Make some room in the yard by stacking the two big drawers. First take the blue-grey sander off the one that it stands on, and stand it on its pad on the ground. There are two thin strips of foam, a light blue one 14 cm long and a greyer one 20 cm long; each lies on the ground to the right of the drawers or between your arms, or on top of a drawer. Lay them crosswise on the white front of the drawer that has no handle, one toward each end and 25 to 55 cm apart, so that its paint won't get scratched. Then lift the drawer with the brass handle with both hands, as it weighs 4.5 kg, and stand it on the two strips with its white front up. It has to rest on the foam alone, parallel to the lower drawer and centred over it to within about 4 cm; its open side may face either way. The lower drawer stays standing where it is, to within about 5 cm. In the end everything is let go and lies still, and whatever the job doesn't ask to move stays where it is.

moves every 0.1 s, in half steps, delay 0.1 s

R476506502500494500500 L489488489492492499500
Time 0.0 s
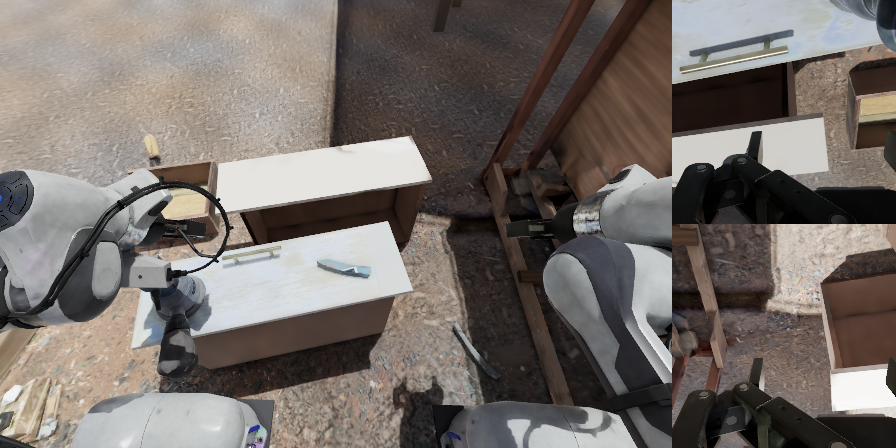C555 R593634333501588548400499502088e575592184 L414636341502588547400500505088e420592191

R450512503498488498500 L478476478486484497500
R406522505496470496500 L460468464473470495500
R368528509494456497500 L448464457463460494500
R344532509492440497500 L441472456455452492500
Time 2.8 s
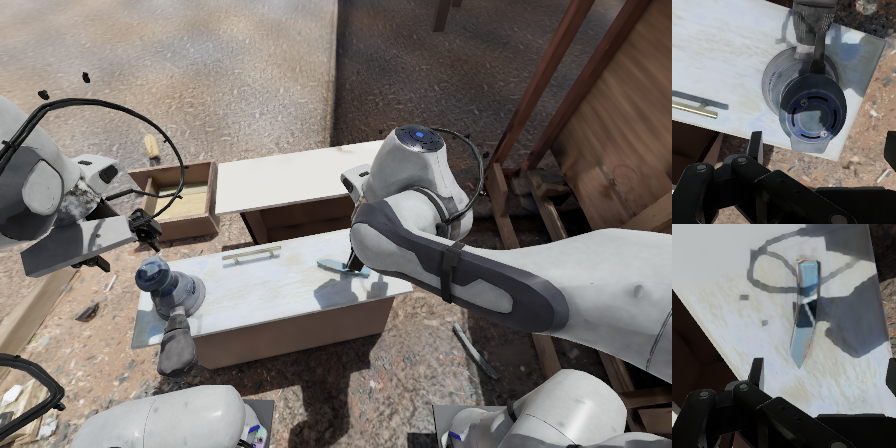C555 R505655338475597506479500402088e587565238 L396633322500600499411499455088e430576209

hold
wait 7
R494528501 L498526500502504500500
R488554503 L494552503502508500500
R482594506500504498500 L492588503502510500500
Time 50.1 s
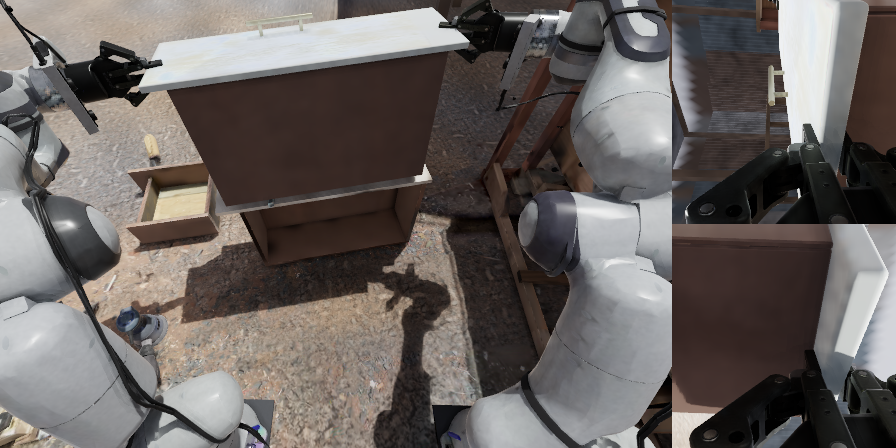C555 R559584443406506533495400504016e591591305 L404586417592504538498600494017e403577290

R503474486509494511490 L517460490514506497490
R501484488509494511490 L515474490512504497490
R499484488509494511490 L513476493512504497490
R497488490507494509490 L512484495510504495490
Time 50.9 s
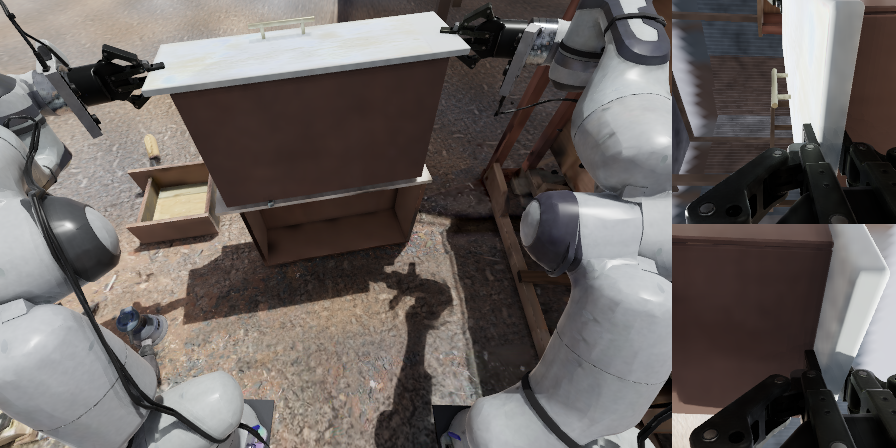C555 R560586442406504533497400502016e591591305 L405586416593503537499600497017e404576289

R494514499505496508490 L510510501506502497490
R494514499503496508490 L508512503506502497490
R494512499503496506490 L508510503506502497490
R492512499503496506490 L509510505
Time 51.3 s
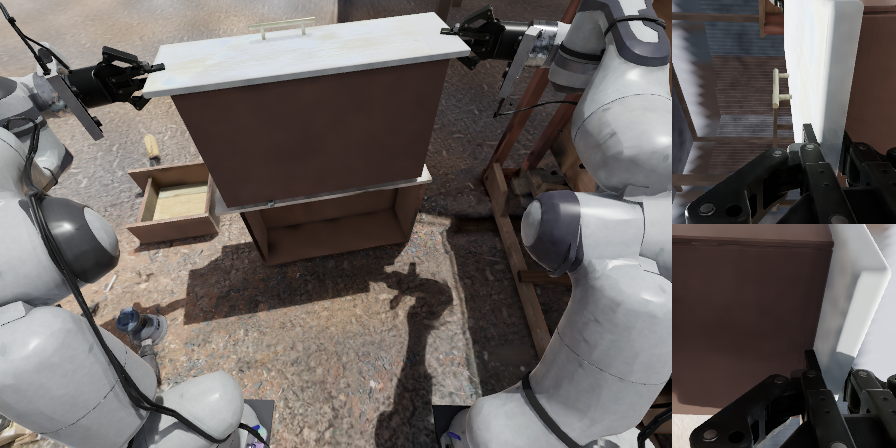C555 R560587442405502532498400501016e591591305 L406587415593502537499600498017e404576288

R492512499502496504490 L507510505
R492512501502496504490 L507510505
R492510501502496504490 L507510505
R492510501502496504490 L507510505
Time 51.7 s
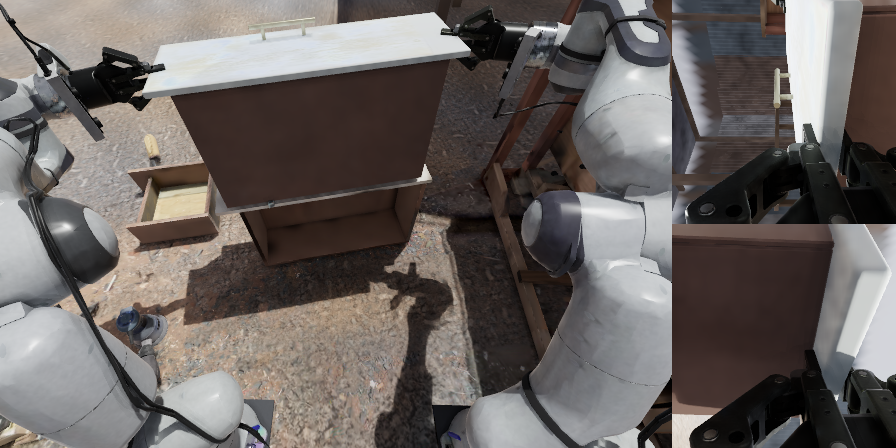C555 R561587441405502533498400501016e591590304 L406587415593501537500600498017e404575288

R492510501502496504490 L507510505
R492510501502496504490 L507510505
R492510501502496504540 L507510505502504500539
R492510501502496504540 L507510505502504500539
R492510501502496504540 L507510505502504500539
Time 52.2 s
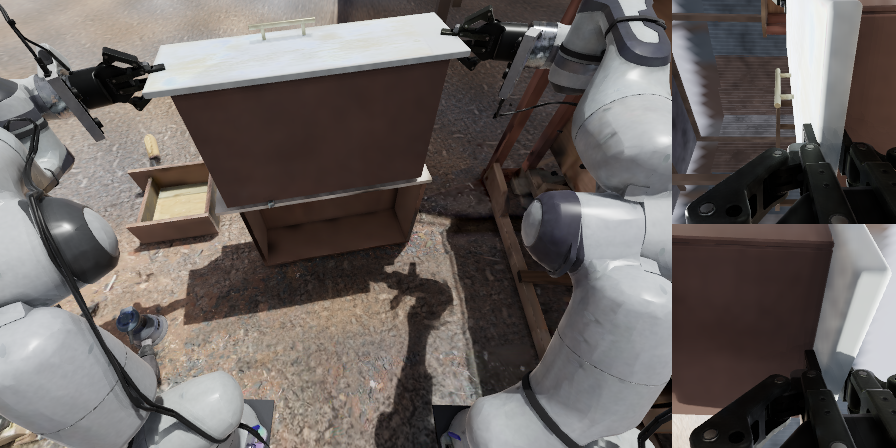C555 R560586441405502532498400501022e591590304 L406587415593500537500600499022e404575288

R498518502500496502528 L505510506502502500528
R500530502498496500514 L499506506502502500515
R502534502 L496504504
R504536502 L494500505
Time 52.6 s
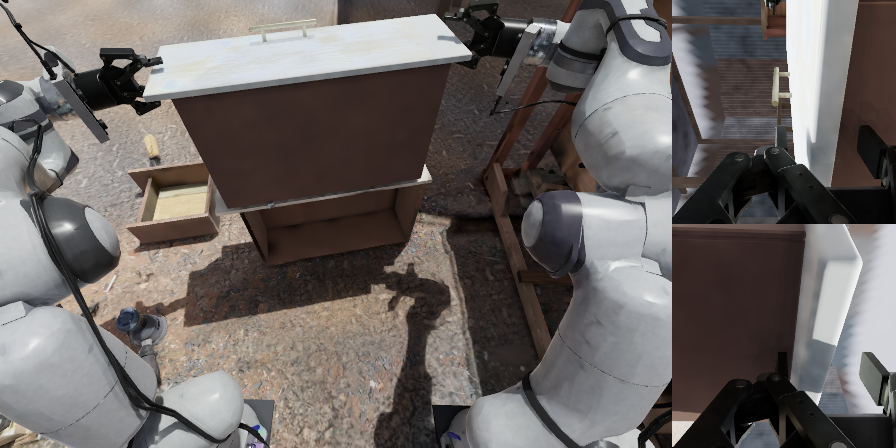C555 R559584441405499532501400499056e591590304 L407588415593500537500600499055e404576288

R504536502 L496498502
R504534502 L496496502
R504532502 L496496500
R504530502 L498496500
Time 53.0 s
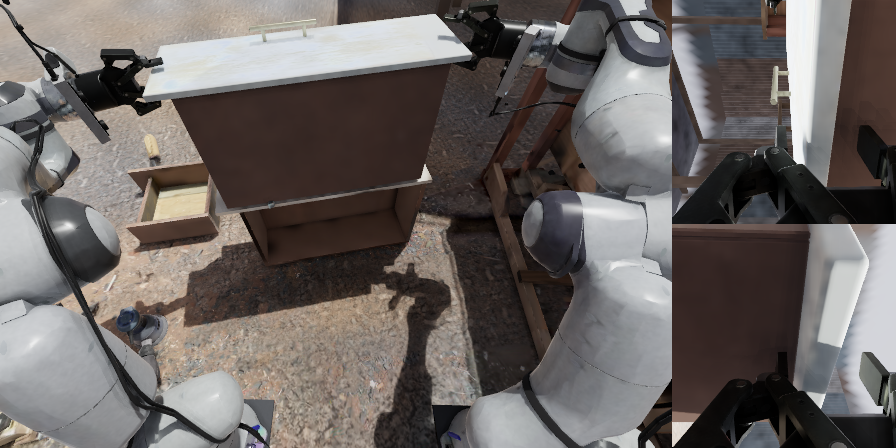C555 R559584441405499532501400500056e591590304 L407588416593500537500600500055e404576289

R504528502
R504520502
R527512493500498496532 L475500488498502500533
R551502485500500496532 L454500478498500500533
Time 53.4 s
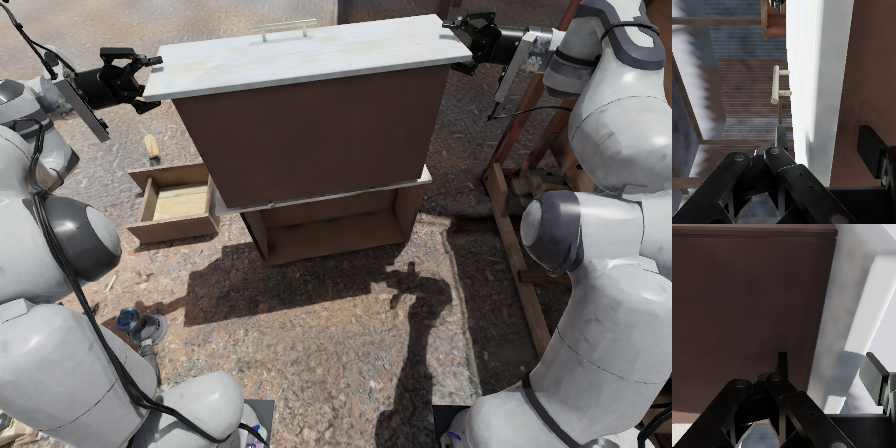C555 R559588441405498531502400500057e592591305 L407588416593500536500600500056e403576289

R586496475502500496531 L418500468498500500532
R613496467502502496517 L393502458498500500518
R611496467 L400502460498500500505
R598498472 L413504468
